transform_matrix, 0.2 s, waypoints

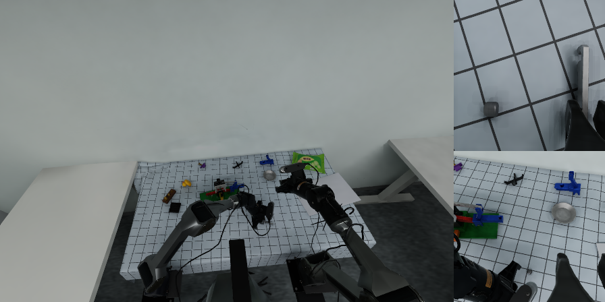R 282 -237 323, 69 14 -71, 20 -98 1, 28. L 235 -166 25, -14 -40 -91, -94 35 0, 17. Camera -113 7 984, 66 -1 -75, -5 -100 -3
right matrix: 0.699 0.199 0.687 0.282 0.145 -0.980 0.135 -0.237 0.700 0.005 -0.714 0.323; gripper: 0.028
left matrix: -0.316 -0.938 -0.145 0.235 -0.849 0.347 -0.398 -0.166 0.423 -0.003 -0.906 0.025; gripper: 0.017

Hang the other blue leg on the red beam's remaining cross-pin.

right matrix: 0.653 0.222 0.724 0.322 0.145 -0.975 0.168 -0.224 0.744 -0.004 -0.669 0.327; gripper: 0.029
left matrix: -0.308 -0.941 -0.141 0.239 -0.851 0.339 -0.401 -0.156 0.425 -0.004 -0.905 0.048
